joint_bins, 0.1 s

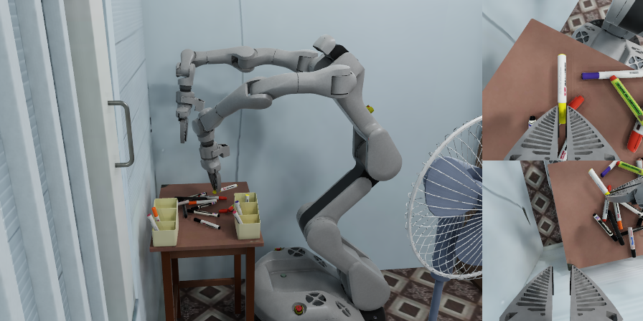R joints 49 -26 -123 -26 -14 78 43, 619 -297 228, 8 4 -100, 21 98 6, 32. L joints -39 -2 134 -52 -32 -20 -54, 471 -80 51, -15 -17 -97, -49 87 -7, 13. Camera 559 1782 870, -10 -93 -34, -99 11 0

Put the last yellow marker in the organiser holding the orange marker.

128 128 128 128 128 128 128 68 124 136 130 124 134 119 135 13
